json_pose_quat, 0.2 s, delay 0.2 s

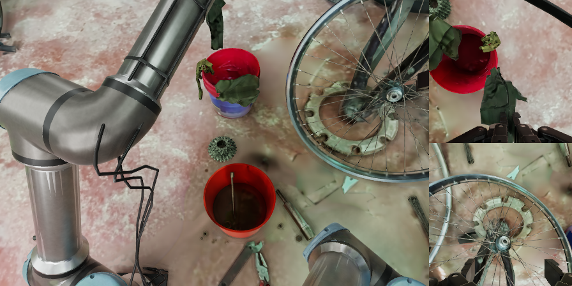R 373 -377 432, 48 -2 -88, 3 100 -1, 88. L 771 77 391, 27 -11 -96, 68 73 10, 9. Camera 5 15 882, 49 8 -87, 2 -100 -8
{"right": {"position": [0.373, -0.377, 0.432], "rotation": [0.249, 0.014, 0.968, -0.006], "gripper": 0.088}, "left": {"position": [0.771, 0.077, 0.391], "rotation": [0.148, 0.368, 0.918, -0.003], "gripper": 0.009}}

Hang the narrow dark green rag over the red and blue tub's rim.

{"left": {"position": [0.764, 0.048, 0.388], "rotation": [0.145, 0.352, 0.925, -0.004], "gripper": 0.000}}
